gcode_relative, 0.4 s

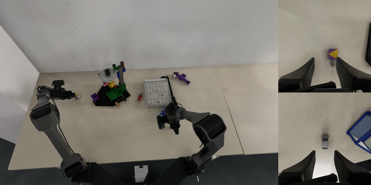R 227 -235 24, 2 -26 -97, 100 7 0, 36. L 479 438 16, 40 -28 -87, -18 -96 23, 42. Camera -130 5 992, 53 -3 -85, -6 -100 0

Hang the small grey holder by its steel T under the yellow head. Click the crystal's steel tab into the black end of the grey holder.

T1 G91 G1 X0.0 Y0.0 Z0.0 A0.0 B0.0 C0.0 S35.1
T2 G91 G1 X-0.5 Y-12.1 Z-0.2 A-4.3 B-1.1 C-2.4 S42.6
